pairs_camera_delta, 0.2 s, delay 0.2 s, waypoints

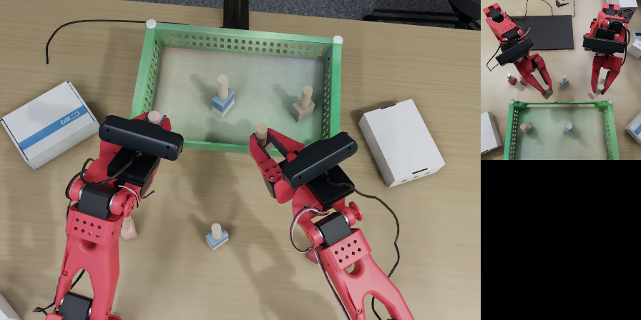R 23 -26 654, -47 -66 59, 87 -47 16, 14. L -103 -49 649, 25 -57 78, -94 -35 4, 15. Camera 831, 2 -36 -93

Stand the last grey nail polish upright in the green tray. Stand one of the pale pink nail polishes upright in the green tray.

R: position x=+10 y=-62 z=+35 rotation rx=+1.5 ry=+1.4 rz=+5.6 grip=-14 | L: position x=+10 y=-62 z=+35 rotation rx=+7.0 ry=+2.1 rz=-0.9 grip=-15
